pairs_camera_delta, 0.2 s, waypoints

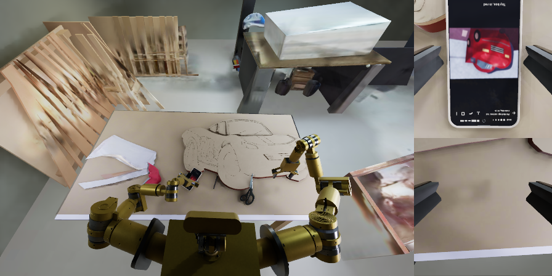R 510 274 1216, 3 63 78, 100 2 -6, 91. L -111 305 1318, 20 17 97, 84 48 -26, 89. Camera 1245, -1 -62 -79

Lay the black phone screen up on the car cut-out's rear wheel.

L: position x=-1 y=+1 z=+0 rotation rx=-0.5 ry=+0.3 rz=+0.0 grip=-19
